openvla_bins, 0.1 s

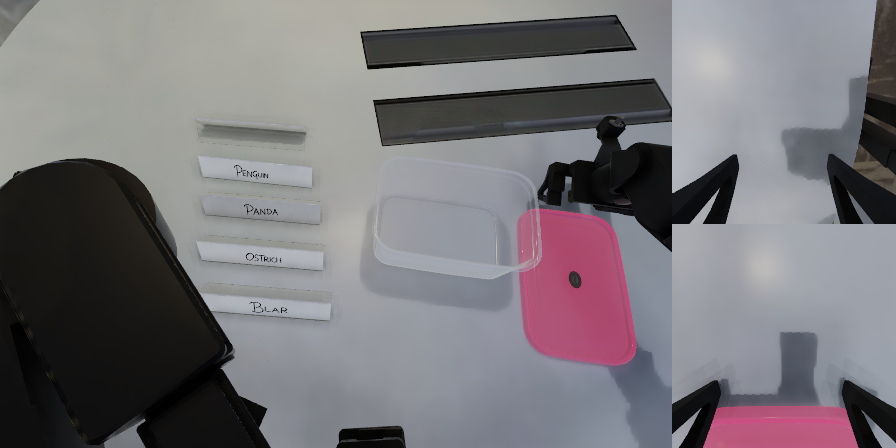R 409 -46 613, 2 15 99, 99 14 -4, 94. L 50 288 399, 16 37 91, 7 92 -39, 69. Camera 562, 2 -39 -92

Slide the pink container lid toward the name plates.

128 128 128 128 128 128 241 128 128 128 128 128 128 178
